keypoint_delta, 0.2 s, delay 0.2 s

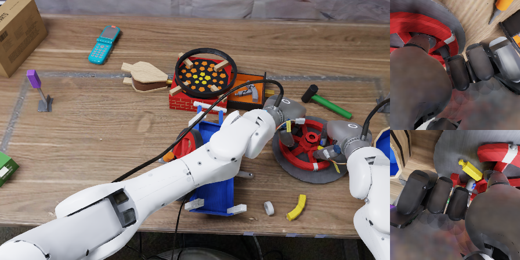R 326 823 506, -10 98 15, -57 6 -82, 20, tips -51 -145 237, -47 -173 236, -21 -141 139, -5 -146 136, 10 -155 126. L 264 829 542, 19 98 2, 30 -7 95, 10, tips -41 153 223, -43 172 223, -19 147 133, 3 148 132, 18 156 121. Camera 848, 1 83 56, 100 -1 0

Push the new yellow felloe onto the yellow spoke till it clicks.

R473447460492499504510502486i500501500m500500500 L505501494499501488505499508t500500500i500500500m500500500r500500500
